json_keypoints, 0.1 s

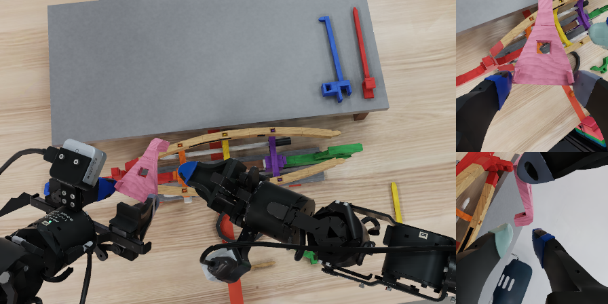R 279 44 191, 53 77 -37, 12 36 92, 22. L 267 116 172, 46 -55 -70, -48 -81 32, 57. Camera 130 14 824, 26 -3 -97, -12 -99 0
{"right": {"points": [215.5, -47.5, 234.9, 276.5, 36.7, 171.5, 281.4, 52.0, 210.4]}, "left": {"points": [212.3, 181.8, 256.2, 248.3, 84.5, 184.6, 285.6, 147.6, 159.5]}}

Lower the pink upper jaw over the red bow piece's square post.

{"right": {"points": [219.2, -41.8, 232.7, 280.8, 44.0, 171.9, 283.0, 59.8, 211.1]}, "left": {"points": [212.1, 181.8, 256.2, 250.9, 89.3, 182.6, 282.6, 142.8, 161.4]}}
